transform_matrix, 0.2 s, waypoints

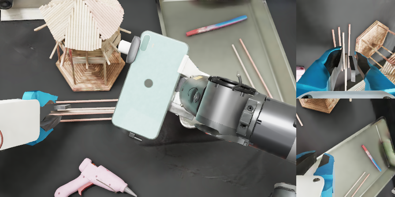R 283 -141 116, 58 -7 -81, 71 -44 55, 15. L 269 97 74, 44 -37 -82, 86 -10 51, 3. Camera 5 32 697, 39 -18 -90, -19 -98 11
right matrix: 0.393 0.711 0.583 0.283 0.896 -0.438 -0.070 -0.141 0.205 0.550 -0.809 0.116; gripper: 0.015
left matrix: 0.268 0.857 0.439 0.269 0.923 -0.099 -0.371 0.097 -0.275 0.505 -0.818 0.074; gripper: 0.003

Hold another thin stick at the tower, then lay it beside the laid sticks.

right matrix: 0.543 0.663 0.515 0.290 0.795 -0.603 -0.061 -0.174 0.270 0.443 -0.855 0.122
left matrix: 0.214 0.935 0.283 0.250 0.946 -0.126 -0.298 0.103 -0.243 0.332 -0.911 0.042; gripper: 0.000
